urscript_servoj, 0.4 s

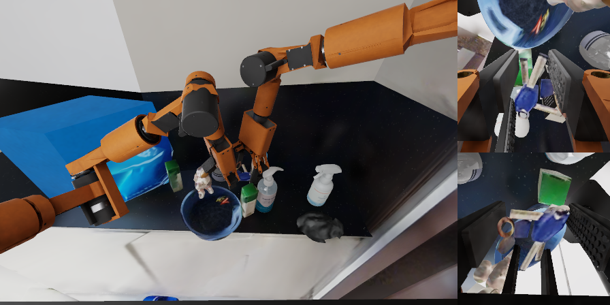R joints 27 107 -44 -63 -30 -59 -76, 477 -53 203, -5 13 -99, -79 -61 -4, 58. L joints -145 -104 155 -96 -43 113 155, 445 -5 207, 16 -15 -97, 88 47 7, 28. Torso joints 30. Base. Camera 57 2 701, 71 -1 -70, -1 -100 1
servoj([0.4654, 1.8593, -0.7722, -1.1059, -0.5310, -1.0293, -1.3203]) # right
rq_move(50) # right
servoj([-2.5237, -1.8156, 2.7100, -1.6791, -0.7487, 1.9669, 2.7113]) # left
rq_move(156) # left
set_torso([0.030])
set_base([0.000, 0.000, 0.0000])

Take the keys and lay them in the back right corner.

servoj([0.4652, 1.8589, -0.7714, -1.1058, -0.5333, -1.0281, -1.3177]) # right
rq_move(68) # right
servoj([-2.5242, -1.8156, 2.7102, -1.6793, -0.7521, 1.9672, 2.7112]) # left
rq_move(84) # left
